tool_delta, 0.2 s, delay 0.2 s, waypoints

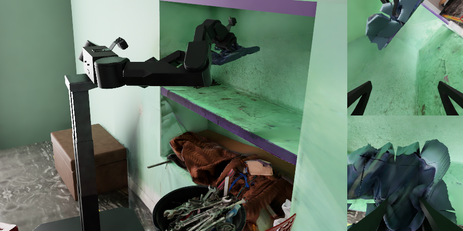R 267 314 1743, 59 67 44, 60 0 -80, 42. L 197 415 1937, 68 -6 -73, -36 85 -39, 99. Camera 626, 0 34 94, 100 0 0

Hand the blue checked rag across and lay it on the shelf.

R500499500500501501458 L510489508494499508500
